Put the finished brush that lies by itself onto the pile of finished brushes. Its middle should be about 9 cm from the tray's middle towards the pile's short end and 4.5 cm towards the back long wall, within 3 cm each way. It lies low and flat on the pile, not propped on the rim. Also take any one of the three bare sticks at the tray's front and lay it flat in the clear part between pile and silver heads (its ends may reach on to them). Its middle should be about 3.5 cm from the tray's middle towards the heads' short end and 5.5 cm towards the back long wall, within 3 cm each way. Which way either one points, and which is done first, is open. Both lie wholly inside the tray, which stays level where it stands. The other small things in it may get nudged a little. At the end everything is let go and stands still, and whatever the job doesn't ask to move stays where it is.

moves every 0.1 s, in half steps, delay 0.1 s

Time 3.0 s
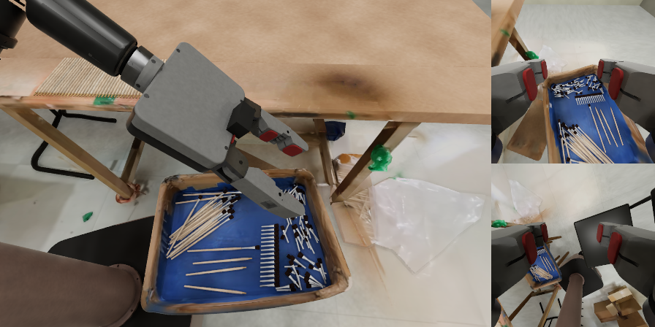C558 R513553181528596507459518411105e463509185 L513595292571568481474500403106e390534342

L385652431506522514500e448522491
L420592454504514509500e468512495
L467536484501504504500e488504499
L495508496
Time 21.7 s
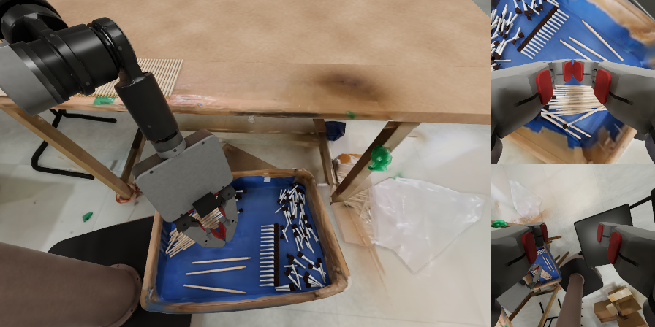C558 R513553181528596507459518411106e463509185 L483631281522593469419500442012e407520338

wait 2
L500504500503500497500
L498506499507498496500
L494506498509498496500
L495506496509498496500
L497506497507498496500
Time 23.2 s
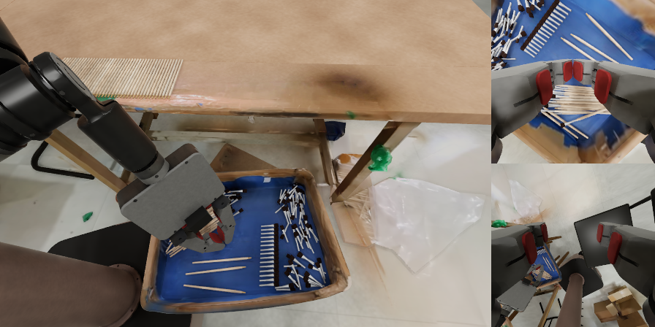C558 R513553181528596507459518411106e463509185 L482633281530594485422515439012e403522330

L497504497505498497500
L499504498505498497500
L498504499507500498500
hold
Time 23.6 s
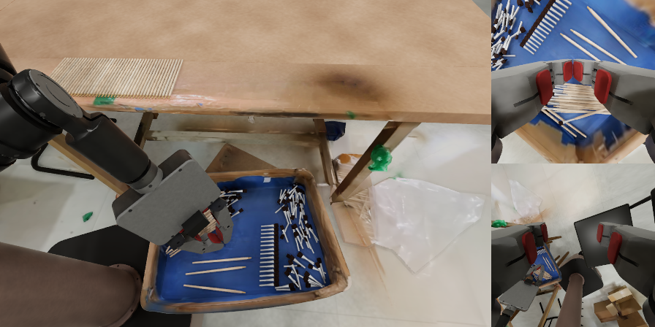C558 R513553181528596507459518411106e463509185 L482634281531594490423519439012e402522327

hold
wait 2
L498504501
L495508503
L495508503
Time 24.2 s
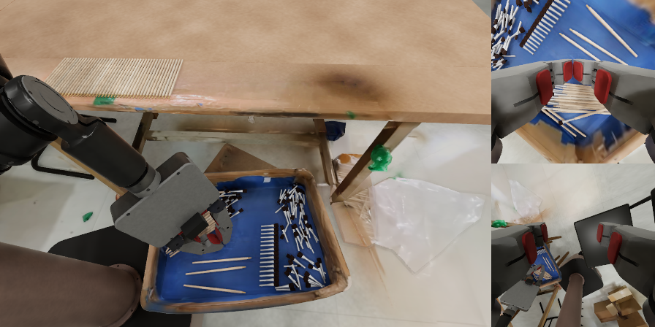C558 R513553181528596507459518411106e463509185 L481635281531594490423519439012e402522327

L495506503
L498504501
Re500500500 Le503494490
L499502502501500502500e503494488
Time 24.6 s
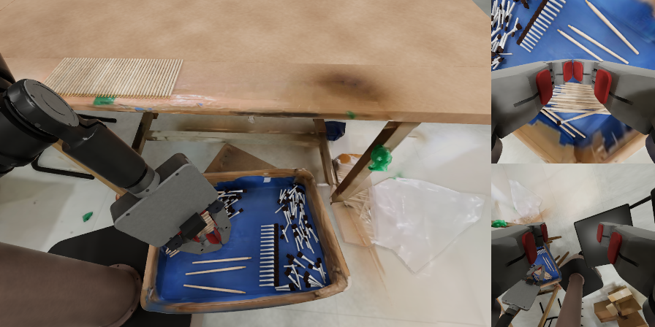C558 R513553181528596507459518411106e463509185 L481635282532594490423520439012e401522327

L497504503e503492490
Re500500500 Le504498501
L498502501
hold
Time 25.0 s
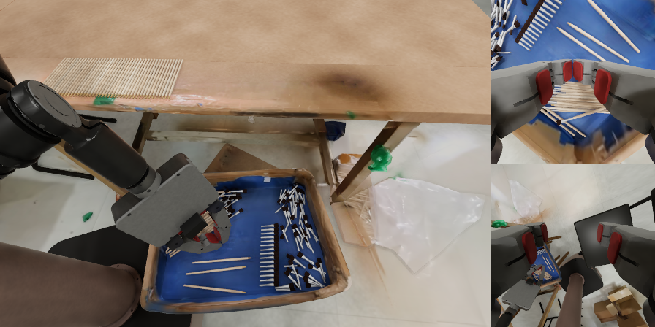C558 R513553181528596507459518411106e463509185 L480636282531595491423519439012e402522326

Re500500500 Le502496499
L499500502502500501500
L497502503
Re500500500 Le504496499
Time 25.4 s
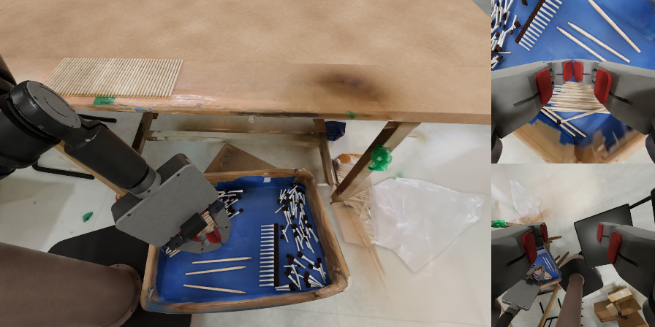C558 R513553181528596507459518411106e463509185 L480636282531595491423519439012e402522326

L499500504502500501500
Re500500500 L499500504e507494498
hold
L499502504
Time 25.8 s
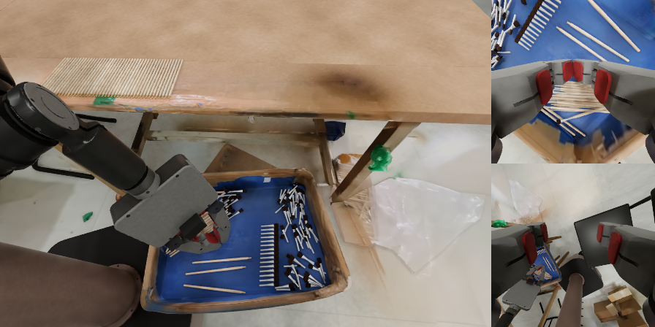C558 R513553181528596507459518411106e463509185 L480636282530595492423519440012e402522326

L498502506
L496502505
L496502505e492502491
Le493500488
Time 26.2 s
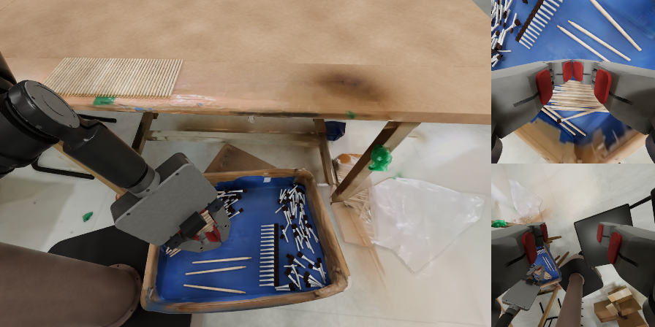C558 R513553181528596507459518411106e463509185 L480636283531595492423520440012e401522327

L496502501
L495500503
L497500503
hold
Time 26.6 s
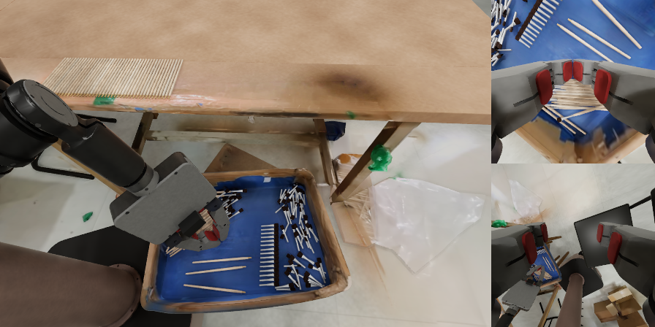C558 R513553181528596507459518411106e463509185 L479636283531595492423520439012e400523326

hold
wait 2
L497500503
L497500503
L497500503
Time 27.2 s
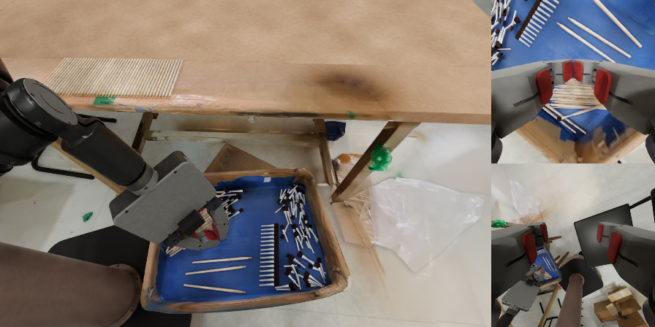C558 R513553181528596507459518411106e463509185 L479636284531595492423520440012e399524327

L497500503
hold
hold
hold
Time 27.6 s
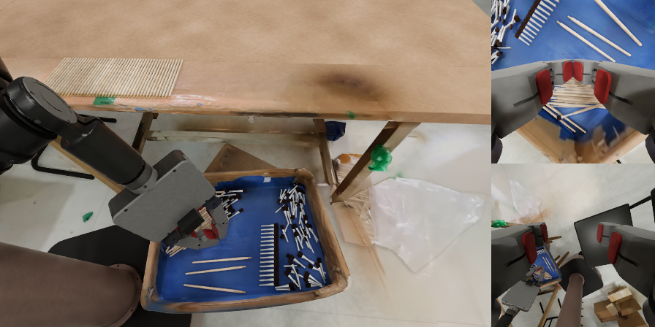C558 R513553181528596507459518411106e463509185 L479636284531595492423520439012e399525327

hold
L499500502
L499500504
L498494506
L496488505
L494490507
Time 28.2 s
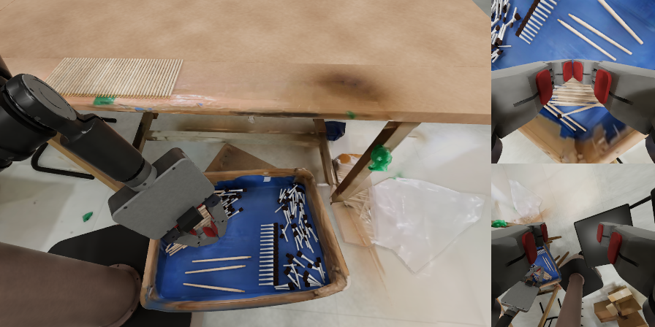C558 R513553181528596507459518411106e463509185 L478635286531595492423520439012e398526328

L491494508
L494496507
L495496509
L493496510
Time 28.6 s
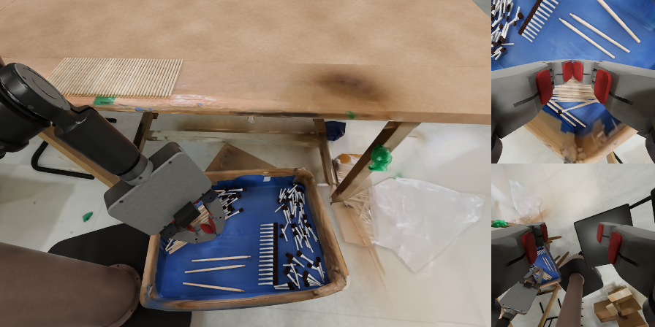C558 R513553181528596507459518411106e463509185 L476634288530595492423520439012e395528330

L493496508
L491498510
L493498510
L496492505
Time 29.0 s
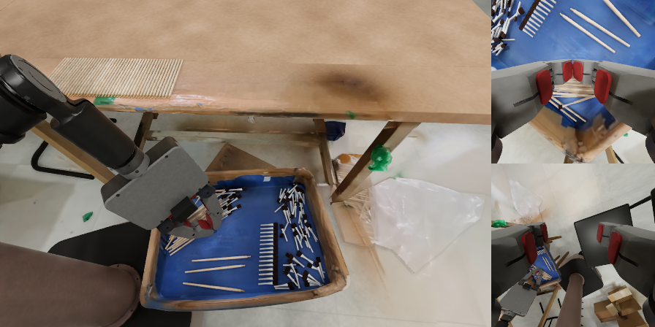C558 R513553181528596507459518411106e463509185 L475634290530595492423520439012e394529331

L500484500
L509484492495500503500e506496495
L512490487491502504500e512492501
L514492487489502503500
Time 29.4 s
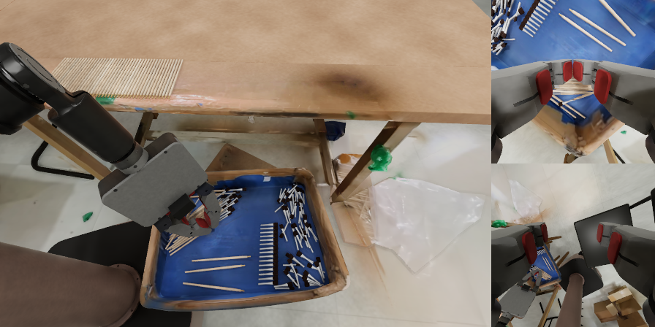C558 R513553181528596507459518411106e463509185 L475631289528595489422516440012e394529332

L511494491489502503500
L510494493491500502500
L510496495493500502500
L508498494493502502500
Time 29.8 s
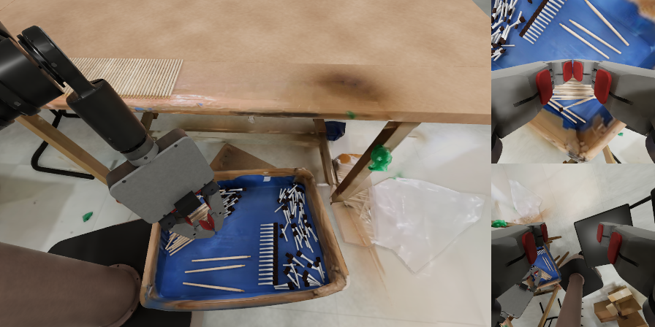C558 R513553181528596507459518411106e463509185 L477630287526595482421511440012e396528334

L508496494494502500500
L507496496496500501500
L506498495495500503500e518490518
L508496494495502503500e519490522
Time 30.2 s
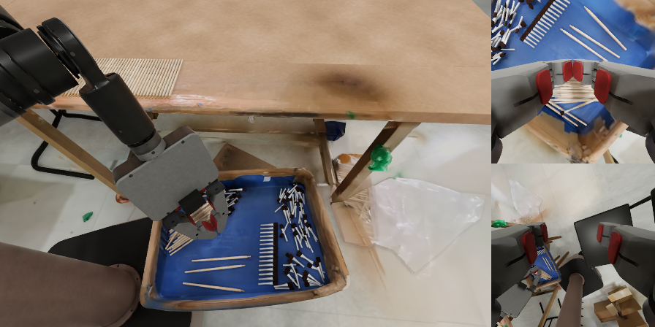C558 R513553181528596507459518411106e463509185 L478630285525594477420507440012e399527335

L508496500496502501500
L507496498
L503498497498500501500
L504498495
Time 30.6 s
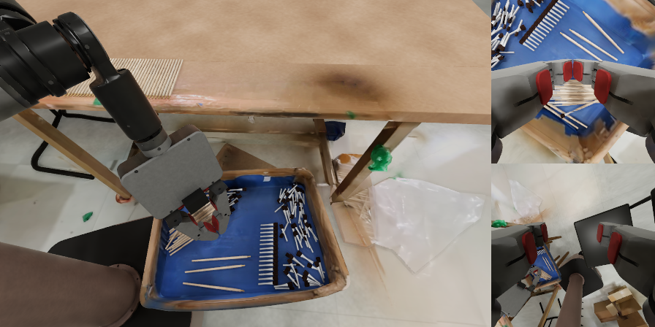C558 R513553181528596507459518411106e463509185 L479629285524594475420505441012e401526338

L506498495496500501500
L506496495e507496512
L505496497496502499500
L504498499
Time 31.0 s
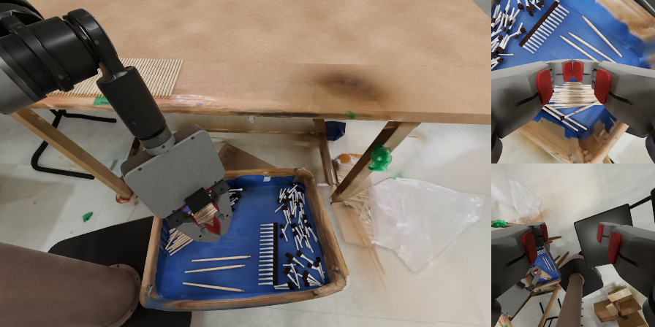C558 R513553181528596507459518411106e463509185 L480629284523593472419503441012e402525339

L502500499498500501500
L503498497
L506498495498500501500
L506498495496500501500
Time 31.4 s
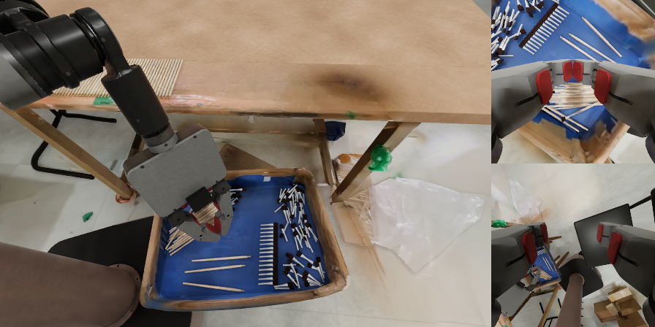C558 R513553181528596507459518411106e463509185 L481629284522593471419501442012e403524340

L505496497
L503498497
Le506496508
Le505496510
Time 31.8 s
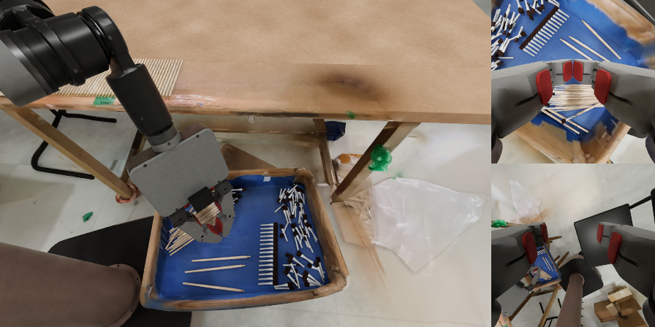C558 R513553181528596507459518411106e463509185 L481629283522593469419500441012e404523340

hold
hold
hold
L504502493498498499500e499502498
L512512474495488496500e488508484
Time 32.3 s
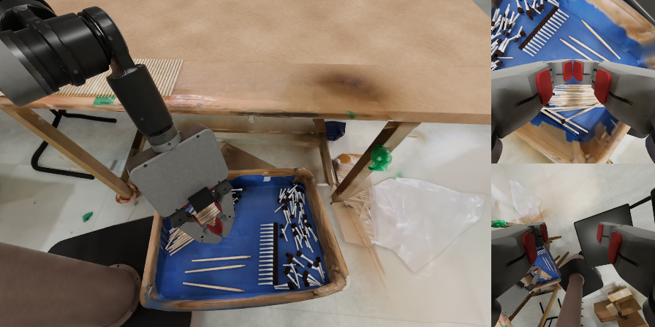C558 R513553181528596507459518411106e463509185 L482629283523592469419500441012e404524340

L517518449492480491500e475516470
L516516430489480488500e469518464
L506510429488482492500e473514465
L499504446491490495500e480510475
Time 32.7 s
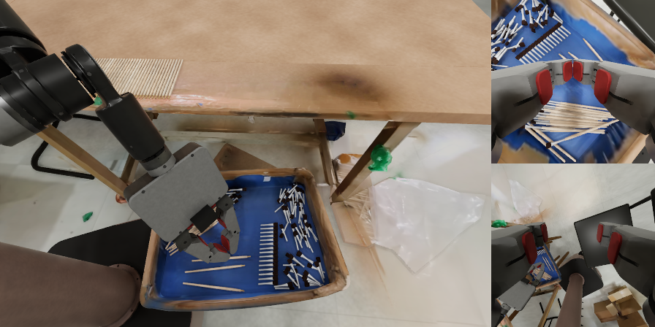C558 R513553181528596507459518411106e463509185 L486631270534588467430500429012e400526335

L498500477e490504491
hold
hold
hold
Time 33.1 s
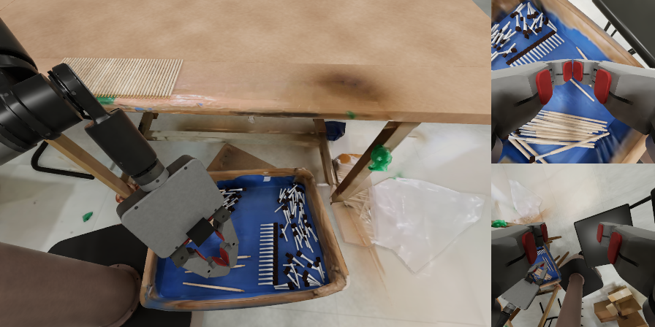C558 R513553181528596507459518411106e463509185 L486631267536587465430500428012e399526332

hold
L507508504
L514516510
L518518516
L512514510
L504508501
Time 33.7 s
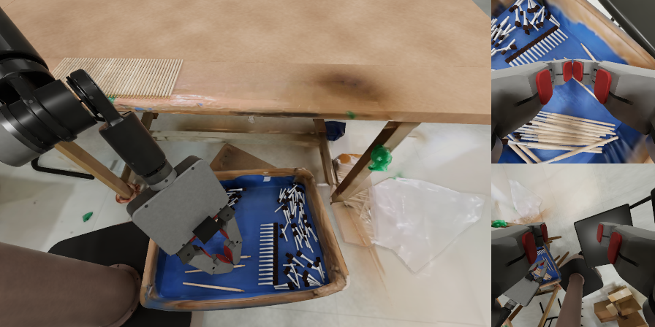C558 R513553181528596507459518411106e463509185 L488635269535587466430500428012e402524332

L500506500500498500500
L501504504
L502504509500496500500
L502504509
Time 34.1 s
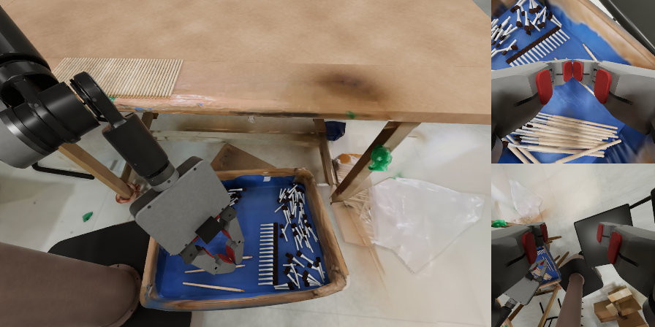C558 R513553181528596507459518411106e463509185 L489635269536587466431500427012e402523332

L499504510500496500500
L501502511
L501502517501494498500
L504500524499490498500
